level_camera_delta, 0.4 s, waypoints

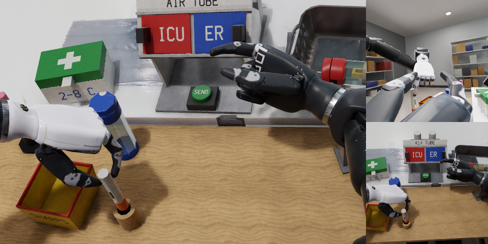R -63 507 513, -87 -45 -19, -26 8 96, 37, tips 8 91 166, 8 147 177, -5 102 119, -25 104 120, -43 106 119. L -242 594 408, 16 96 -22, 87 -3 49, 13, tips -17 91 164, -17 133 174, -2 100 118, 18 103 120, 36 106 119. Camera 693, -17 76 63, 98 22 0

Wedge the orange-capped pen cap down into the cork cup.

R500500500500500500505t500501500i500500500 L498513500500500499487t500500500i500500500
